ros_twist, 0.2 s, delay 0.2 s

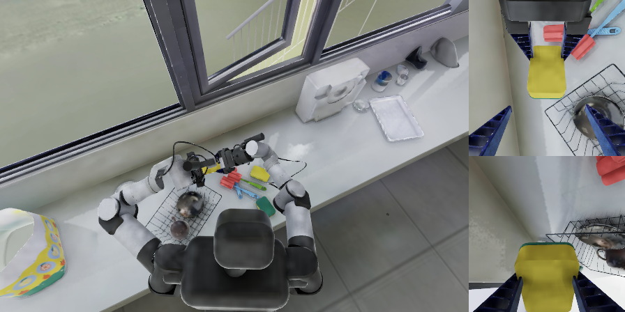R 488 121 188, 2 75 -66, -88 -30 -37, 57. L 429 173 282, 43 -18 -88, -87 -33 -36, 97. Camera -9 -16 1326, 44 3 -90, 2 -100 -2

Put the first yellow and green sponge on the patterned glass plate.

right_twist: {linear: {x: -0.001, y: 0.001, z: 0.002}, angular: {x: 0.00, y: 0.00, z: 0.00}}
right_gripper: {position: 0.046}
left_twist: {linear: {x: 0.054, y: -0.015, z: -0.096}, angular: {x: -0.12, y: -0.04, z: -0.09}}
left_gripper: {position: 0.097}
